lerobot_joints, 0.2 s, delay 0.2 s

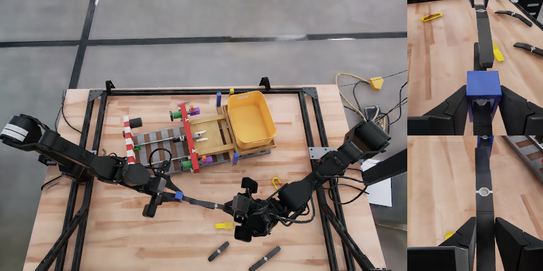R joints 35 95 57 -15 34 35, -152 -76 119, 16 74 -65, 98 -20 2, 15. L joints -18 83 29 23 -2 -1, -108 88 109, -22 -84 -50, -97 25 -1, 25. Camera -315 -10 1017, 43 1 -90, -1 -100 -1
{"right_j1.pos": 34.6, "right_j2.pos": 95.3, "right_j3.pos": 57.2, "right_j4.pos": -15.1, "right_j5.pos": 33.6, "right_j6.pos": 35.2, "right_grip.pos": 19, "left_j1.pos": -17.5, "left_j2.pos": 83.5, "left_j3.pos": 29.4, "left_j4.pos": 22.8, "left_j5.pos": -1.9, "left_j6.pos": -0.9, "left_grip.pos": 31}

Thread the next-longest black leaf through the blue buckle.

{"right_j1.pos": 33.4, "right_j2.pos": 97.9, "right_j3.pos": 59.2, "right_j4.pos": -14.5, "right_j5.pos": 35.2, "right_j6.pos": 36.5, "right_grip.pos": 0, "left_j1.pos": -17.5, "left_j2.pos": 83.5, "left_j3.pos": 29.4, "left_j4.pos": 22.8, "left_j5.pos": -1.9, "left_j6.pos": -0.9, "left_grip.pos": 0}
